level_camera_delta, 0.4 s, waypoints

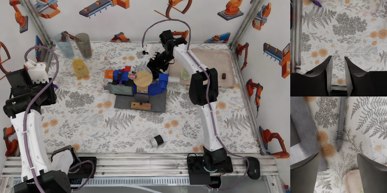R 79 877 646, -52 85 9, 32 9 94, 68. L -371 722 405, -7 71 70, 99 0 10, 22. Camera 954, 2 87 49, 100 -2 0

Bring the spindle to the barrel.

R471510512507506496499 L501500500500500500499
